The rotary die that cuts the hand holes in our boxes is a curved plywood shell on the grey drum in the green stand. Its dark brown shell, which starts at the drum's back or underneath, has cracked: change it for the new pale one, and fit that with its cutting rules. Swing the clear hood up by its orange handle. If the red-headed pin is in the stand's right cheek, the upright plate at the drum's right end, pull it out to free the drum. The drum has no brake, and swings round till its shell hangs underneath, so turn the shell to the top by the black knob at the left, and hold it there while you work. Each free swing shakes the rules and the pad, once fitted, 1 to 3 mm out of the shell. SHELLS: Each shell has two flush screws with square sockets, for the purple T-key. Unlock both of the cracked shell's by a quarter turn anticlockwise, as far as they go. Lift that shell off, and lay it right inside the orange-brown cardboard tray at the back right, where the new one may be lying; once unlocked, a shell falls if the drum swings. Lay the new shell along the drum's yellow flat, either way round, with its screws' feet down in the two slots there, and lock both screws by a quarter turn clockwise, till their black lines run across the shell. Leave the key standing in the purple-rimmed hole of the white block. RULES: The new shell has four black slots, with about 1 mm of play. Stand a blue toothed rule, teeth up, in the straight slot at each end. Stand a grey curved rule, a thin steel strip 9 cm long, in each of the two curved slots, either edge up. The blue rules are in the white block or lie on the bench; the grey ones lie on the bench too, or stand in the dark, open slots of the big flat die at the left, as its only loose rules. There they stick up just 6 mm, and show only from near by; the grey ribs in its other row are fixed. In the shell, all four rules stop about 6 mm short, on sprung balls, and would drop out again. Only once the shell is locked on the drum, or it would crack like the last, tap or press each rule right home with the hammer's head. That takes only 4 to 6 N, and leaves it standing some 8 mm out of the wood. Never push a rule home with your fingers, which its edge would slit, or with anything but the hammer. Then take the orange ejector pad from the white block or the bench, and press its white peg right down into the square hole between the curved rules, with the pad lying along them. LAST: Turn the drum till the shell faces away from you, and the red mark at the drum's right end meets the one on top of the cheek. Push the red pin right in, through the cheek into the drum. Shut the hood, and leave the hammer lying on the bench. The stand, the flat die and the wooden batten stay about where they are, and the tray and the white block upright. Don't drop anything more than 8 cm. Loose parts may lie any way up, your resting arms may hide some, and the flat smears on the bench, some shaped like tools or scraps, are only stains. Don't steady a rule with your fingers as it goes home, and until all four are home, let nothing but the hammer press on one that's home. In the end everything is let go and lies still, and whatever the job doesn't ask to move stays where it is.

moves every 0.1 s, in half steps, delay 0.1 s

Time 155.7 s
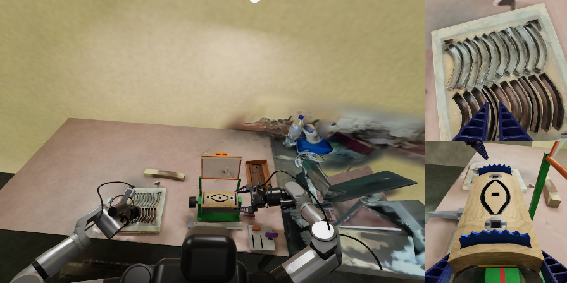C545 R532733374404527503500490600084e607685311 L406748368504580560598509483013e377675270

L490516484485488495500
L491510491488492496500
L495508493490494497500
L496508494490494497500
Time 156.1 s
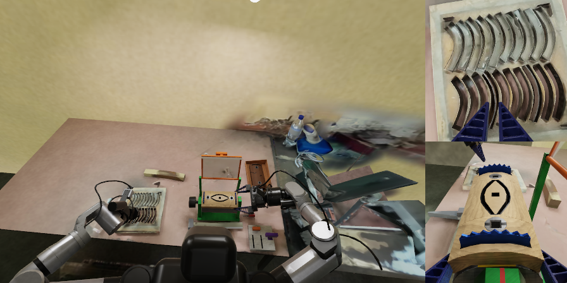C545 R532733374404527503500490600084e607685311 L404751365502585552599504489013e376676272

L499508493490494497500
L498506495490494497500
L498506495490494497500
L498508495492494498500
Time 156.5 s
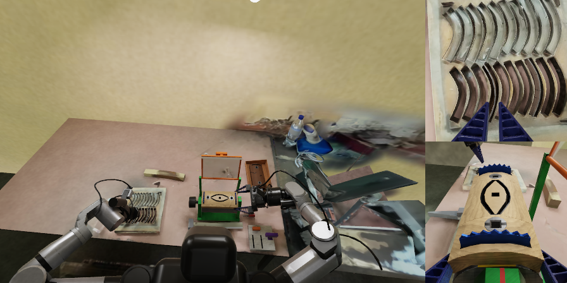C545 R532733374404527503500490600084e607685311 L404753363502589546600502493013e376676275

L498506495494496499500
hold
hold
hold
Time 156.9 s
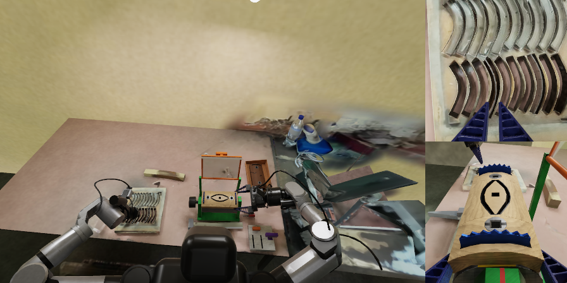C545 R532733374404527503500490600084e607685311 L404754362501591542600501496013e376677277

hold
L502524510501496498500
L503546517501492498500
L502552510498492499500
L501542507
